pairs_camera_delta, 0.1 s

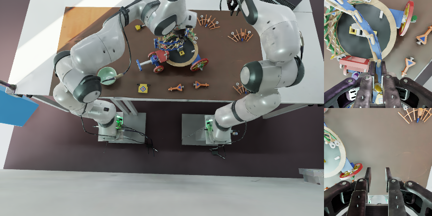R 406 -533 932, 5 27 96, 100 1 -5, 26. L 104 -390 940, 19 8 98, 56 81 -17, 12. Camera 1142, 0 -25 -97

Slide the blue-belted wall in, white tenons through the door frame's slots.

R: position x=+0 y=+0 z=+0 grip=-1 | L: position x=+45 y=+6 z=-7 rotation rx=-1.4 ry=+2.4 rz=+2.9 grip=-12
